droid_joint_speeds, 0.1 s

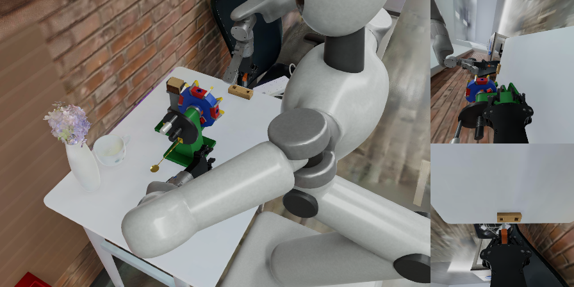R joints 108 61 -133 -106 9 40 63, 370 -358 107, 2 -23 -97, 100 6 1, 14. L joints -72 49 127 -88 34 -37 36, 305 44 96, -1 -97 -23, -31 23 -92, 31. Camera -76 710 983, 32 -60 -73, -88 -47 0

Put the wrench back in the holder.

[-0.10, 0.04, 0.01, 0.13, 0.04, -0.05, -0.07, 1.00, 0.00, 0.00, 0.00, 0.00, 0.00, 0.00, 0.00, 0.55]
